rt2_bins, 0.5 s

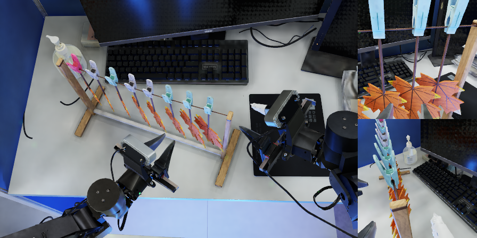R 285 -110 309, 51 81 -30, 84 -54 -5, 50. L 263 69 228, 83 -56 -5, -55 -83 10, 25. Camera 7 -19 987, 38 8 -92, 5 -100 -6

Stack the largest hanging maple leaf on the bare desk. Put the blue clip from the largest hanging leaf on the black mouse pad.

0 138 149 144 120 129 156 110 131 103 133 137 120 121 185
